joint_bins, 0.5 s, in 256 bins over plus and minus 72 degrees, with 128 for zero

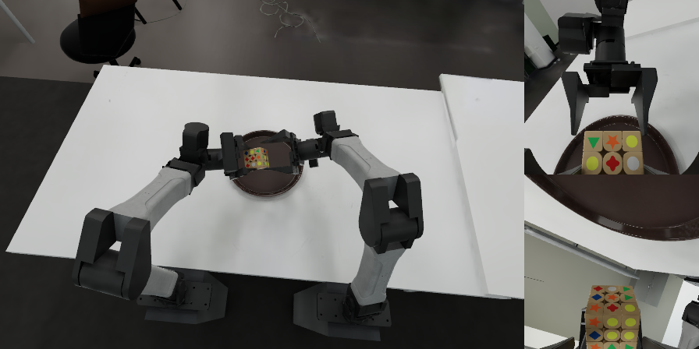R joints 15 117 86 -34 -64 93, 373 24 177, -4 91 -40, -90 -21 -38, 74. L joints -9 89 51 4 56 51, 372 67 149, 33 -89 -30, -90 -21 -37, 52. Camera -22 20 820, 46 2 -89, 8 -100 2

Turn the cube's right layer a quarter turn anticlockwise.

129 128 128 130 128 129 255 128 128 128 128 128 128 42
